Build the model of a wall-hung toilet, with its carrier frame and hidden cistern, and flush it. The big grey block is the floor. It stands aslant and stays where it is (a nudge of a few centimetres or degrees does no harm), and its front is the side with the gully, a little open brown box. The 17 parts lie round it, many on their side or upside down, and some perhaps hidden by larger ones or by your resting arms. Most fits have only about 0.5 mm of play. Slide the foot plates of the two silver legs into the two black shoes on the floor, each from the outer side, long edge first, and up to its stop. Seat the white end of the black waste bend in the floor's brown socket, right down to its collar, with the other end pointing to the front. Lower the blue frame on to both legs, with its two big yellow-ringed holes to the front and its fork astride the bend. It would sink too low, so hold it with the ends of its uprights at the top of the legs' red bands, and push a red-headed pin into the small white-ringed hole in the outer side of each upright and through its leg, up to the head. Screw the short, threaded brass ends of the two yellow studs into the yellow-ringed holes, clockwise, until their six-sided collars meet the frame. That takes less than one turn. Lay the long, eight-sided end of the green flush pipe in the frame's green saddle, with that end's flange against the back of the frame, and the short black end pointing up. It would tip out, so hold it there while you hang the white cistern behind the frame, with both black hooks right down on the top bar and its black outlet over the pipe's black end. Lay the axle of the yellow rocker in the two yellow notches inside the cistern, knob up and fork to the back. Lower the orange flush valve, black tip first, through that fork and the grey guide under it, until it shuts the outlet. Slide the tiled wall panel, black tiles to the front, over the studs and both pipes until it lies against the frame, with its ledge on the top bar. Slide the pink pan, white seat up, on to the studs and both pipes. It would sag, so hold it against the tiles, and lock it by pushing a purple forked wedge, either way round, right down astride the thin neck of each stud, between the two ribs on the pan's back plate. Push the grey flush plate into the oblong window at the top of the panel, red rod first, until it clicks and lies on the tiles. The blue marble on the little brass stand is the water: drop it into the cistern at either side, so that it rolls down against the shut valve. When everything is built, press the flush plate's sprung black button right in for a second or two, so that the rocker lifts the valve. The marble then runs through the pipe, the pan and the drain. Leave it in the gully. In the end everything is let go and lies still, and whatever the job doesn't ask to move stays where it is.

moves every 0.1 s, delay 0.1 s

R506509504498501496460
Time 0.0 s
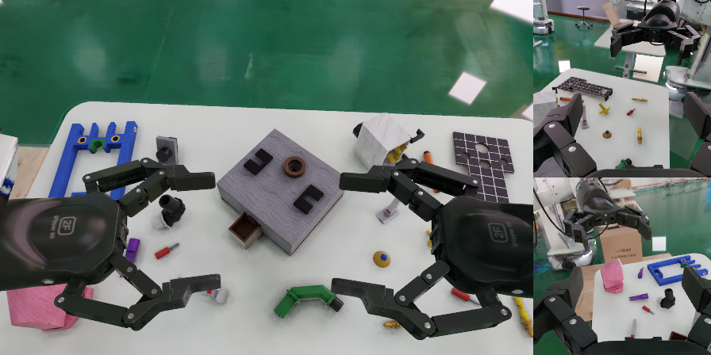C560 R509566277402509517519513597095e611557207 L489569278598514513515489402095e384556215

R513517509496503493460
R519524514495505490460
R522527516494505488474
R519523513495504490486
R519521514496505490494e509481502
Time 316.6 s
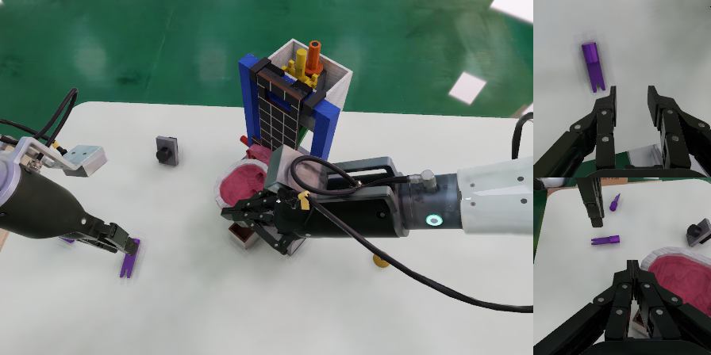C560 R481611299415549517520502598000e599549238 L434635293517598502597483482031e397511251

L492521513496496511500
L498513505497499507500
L497511504498499506500
L494511507498498506500
L496511506498499505500
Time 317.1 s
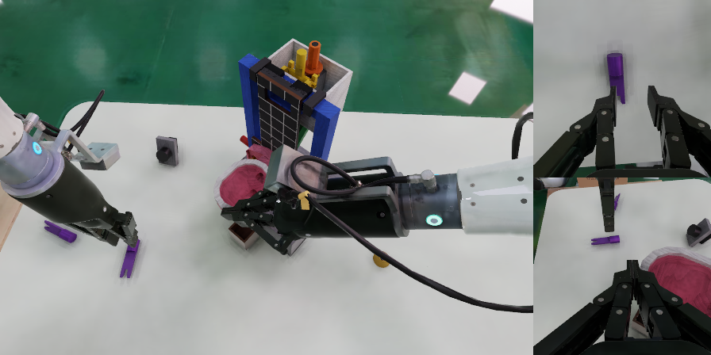C560 R481611299415549517520502598000e599549238 L430643299503600498599496489031e411516260

L498510504498499504500
L498508502498499504500
L498507502499499504500
L499507502499499503500
L497506504499499503500
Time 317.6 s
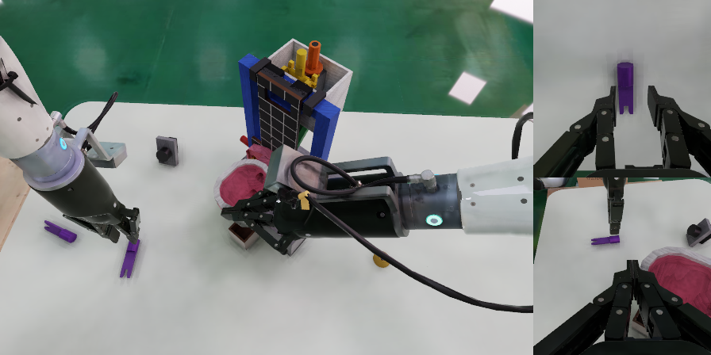C560 R481611299415549517520502598000e599549238 L428647301497600495600503492031e420520264

L498506503499499503500
L501504500
L501502499
hold
hold
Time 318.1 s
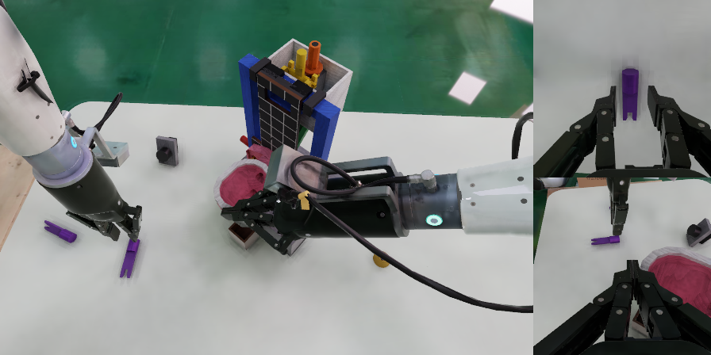C560 R481611299415549517520502598000e599549238 L427648303494600495600506493031e424523266

hold
hold
L499508498500501496500
L498515498500501492500
L495518497500499492500
L495517496500498494500
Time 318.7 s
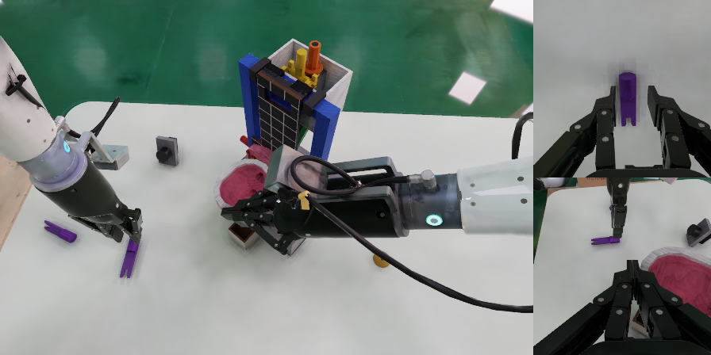C560 R481611299415549517520502598000e599549238 L427652303500600495600499491031e422526265

L498514497500499495500
L498509498500499497500
L500508498
L501507499
L502508499
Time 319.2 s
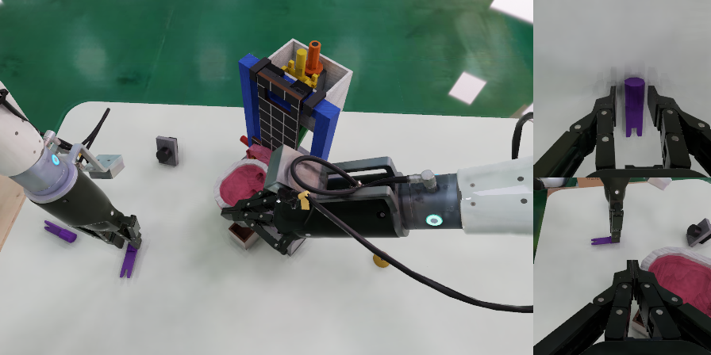C560 R481611299415549517520502598000e599549238 L426657302506600495599494492031e420532263

L503508500
L502507500
L502504500500500499478
L502501501500500499478
L502500500500500500485
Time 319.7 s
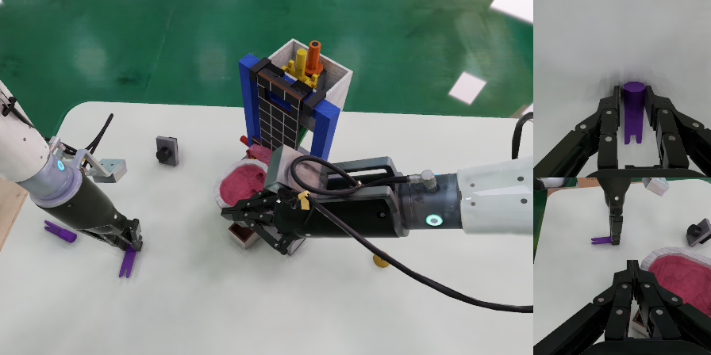C560 R481611299415549517520502598000e599549238 L426660302506600495599493492023e422535263

L502500499500500500489
L501500500500500500489
L499500500500500500489e503503500
hold
hold
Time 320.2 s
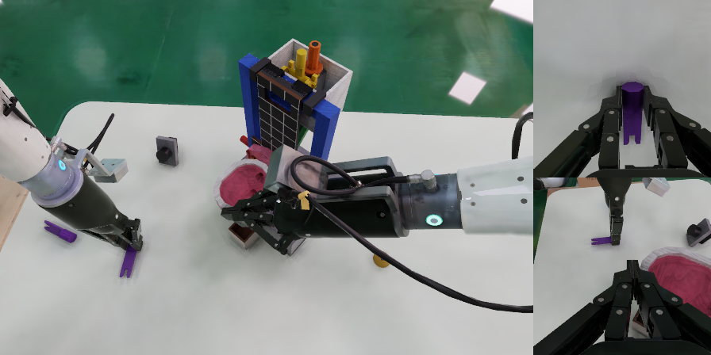C560 R481611299415549517520502598000e599549238 L427660302507600495599493492021e422535263

hold
hold
L500500500500500500514
L500500500500500500509
L500500500500500500506
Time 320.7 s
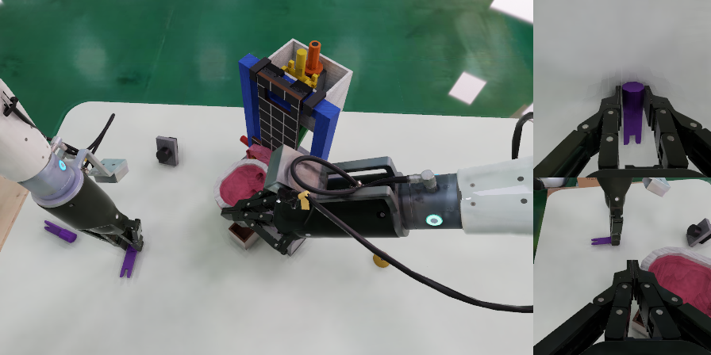C560 R481611299415549517520502598000e599549238 L427660301507600495599493492025e422535263

hold
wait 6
L500500502500500499500
L500500504501500497500
L504500505502499496500e497503498
L503500505502499496500
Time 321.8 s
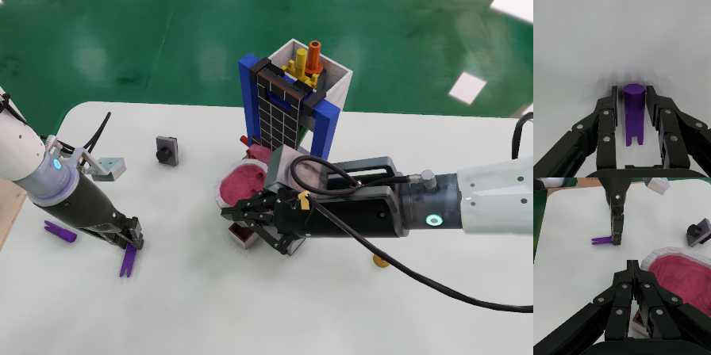C560 R481611299415549517520502598000e599549238 L427660302509600496599491492029e423536263

L500500504
hold
L501500500500500500480
L501500500500501500480
L501500500500501500487
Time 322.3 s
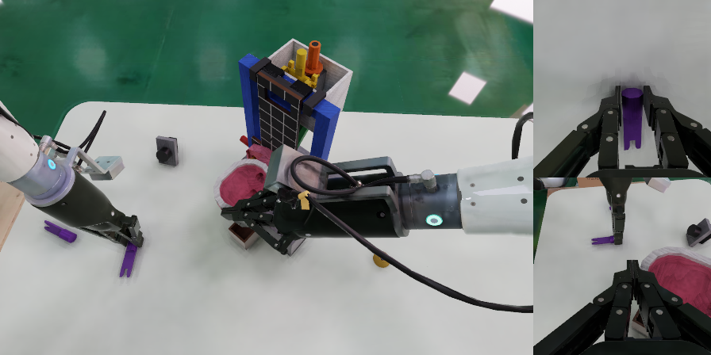C560 R481611299415549517520502598000e599549238 L427660303511599497599488492021e421536263

L500500500500500500489
L501500500500500500489
L501500500500500500489
hold
hold
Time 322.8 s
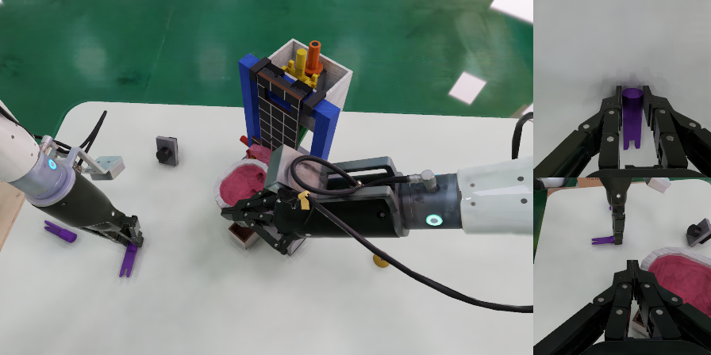C560 R481611299415549517520502598000e599549238 L427660303511599497599488492021e420535262

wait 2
L500487500
L500475500
L497462506503501499490
L499456509505502497490
L507452512509504493490
L512452514513505490490
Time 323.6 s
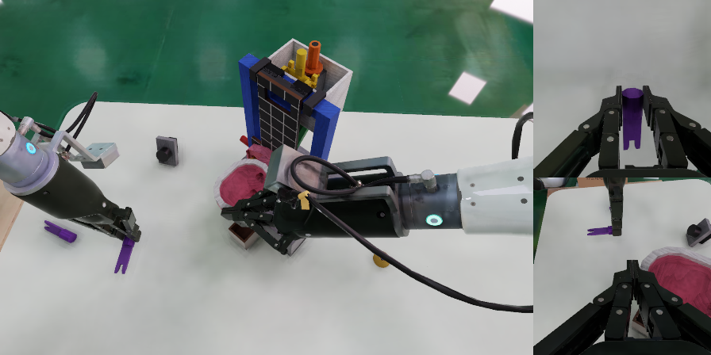C560 R481611299415549517520502598000e599549238 L431646303516599499598484488021e409524259

L515452515515506489490
L514453515515505489490
L516456515515506489490
L516459514515506489490
L518463513515505489490
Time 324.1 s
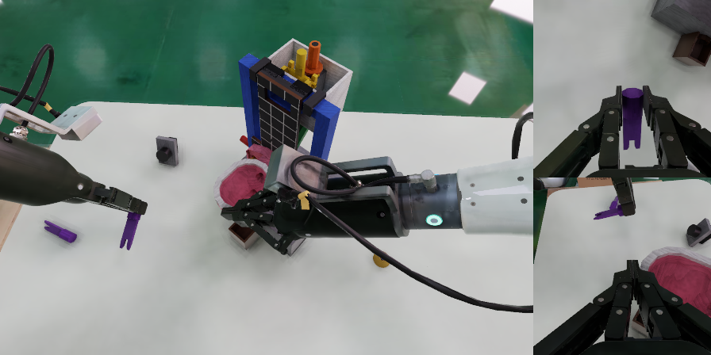C560 R481611299415549517520502598000e599549238 L442624308536591519591471469021e389514244

L518465512515505490490
L517469511516505490490
L518473510516505490490e482515470
L516478509515504490490
L517481507514504490490
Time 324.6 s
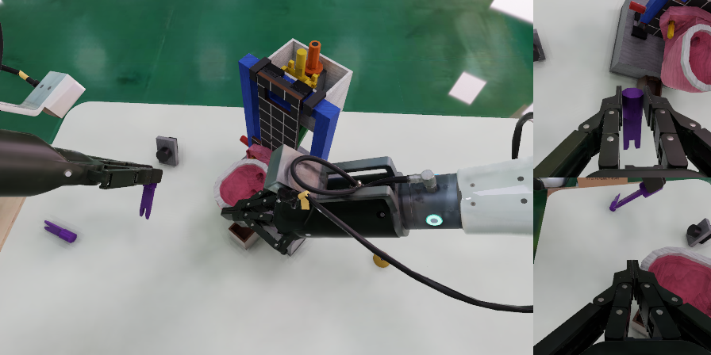C560 R481611299415549517520502598000e599549238 L454607314555574538580467449021e379518229

L517483506513504490490
L517482507514505491490
L517483506514504491490
L518484506514503491490
L518486505514502491490
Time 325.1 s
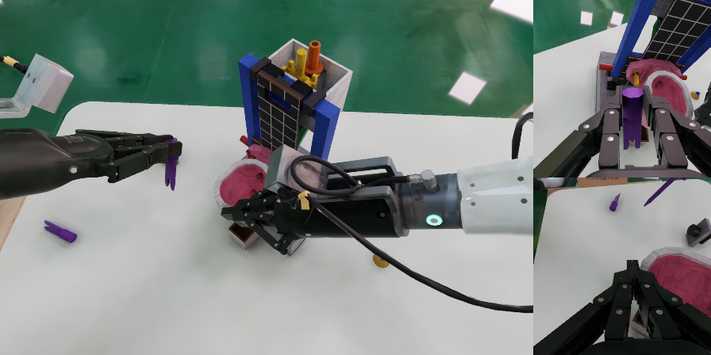C560 R481611299415549517520502598000e599549238 L464595319570551550568473432021e376527221

L519486505514501491490
L520487505514501492490
L522487504514501492490
L523488504514499492490
L523492505514498492490
